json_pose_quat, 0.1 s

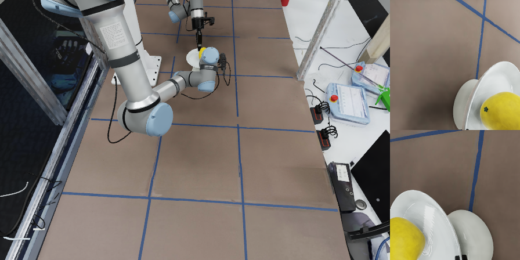R 402 -61 87, -10 63 -77, 11 -76 -64, 5. L 373 110 88, 10 -64 -77, 12 -76 64, 4. Camera 406 -1126 986, -3 57 -82, 100 5 -1
{"right": {"position": [0.402, -0.061, 0.087], "rotation": [0.341, -0.937, -0.069, 0.027], "gripper": 0.005}, "left": {"position": [0.373, 0.110, 0.088], "rotation": [0.341, 0.937, 0.072, 0.027], "gripper": 0.004}}

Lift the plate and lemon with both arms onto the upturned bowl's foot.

{"right": {"position": [0.402, -0.077, 0.083], "rotation": [0.341, -0.937, -0.070, 0.026], "gripper": 0.000}, "left": {"position": [0.372, 0.094, 0.083], "rotation": [0.342, 0.937, 0.072, 0.026], "gripper": 0.000}}
